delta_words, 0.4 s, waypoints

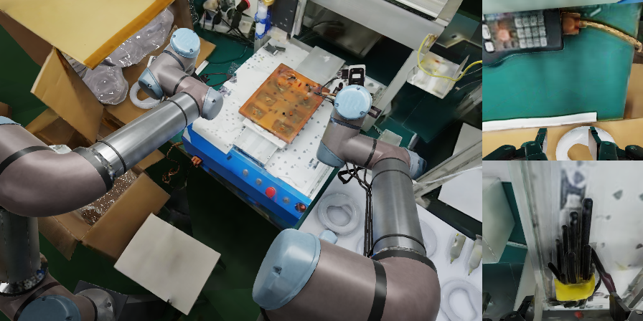R 364 775 546, 39 75 54, -81 0 59, 83. L -229 860 664, -28 93 24, -66 -1 -75, 49. Camera 994, 0 91 41, 100 0 0

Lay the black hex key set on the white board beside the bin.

R down 5 away 6 tipaway 0 close 1 L close 1
